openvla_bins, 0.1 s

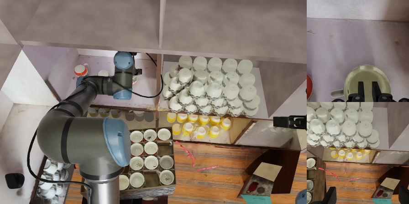R 399 56 661, 2 4 100, 100 1 -2, 88. L -121 -147 1198, 0 5 100, 100 1 0, 15. Camera 1027, 0 -51 -86

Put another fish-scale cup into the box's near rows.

128 128 128 128 128 128 255 128 130 132 128 128 128 43
